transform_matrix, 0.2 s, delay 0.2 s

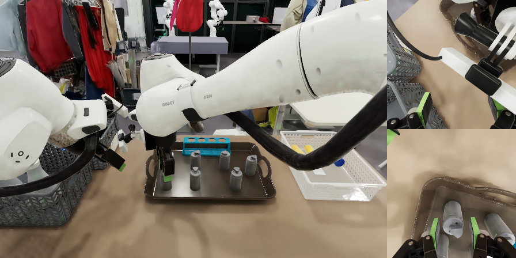R 520 86 64, 0 1 -100, 94 34 0, 51. L 478 228 142, 48 -20 -85, -52 -85 -9, 85. Camera -17 0 532, 86 0 -51, 1 -100 0
right matrix: -0.337 0.942 0.003 0.520 0.942 0.337 0.006 0.086 0.004 0.004 -1.000 0.064; gripper: 0.051
left matrix: 0.705 -0.524 0.477 0.478 -0.492 -0.846 -0.203 0.228 0.510 -0.092 -0.855 0.142; gripper: 0.085

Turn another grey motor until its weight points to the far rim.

right matrix: -0.343 0.939 -0.021 0.536 0.938 0.344 0.051 0.086 0.055 -0.003 -0.998 0.098; gripper: 0.054
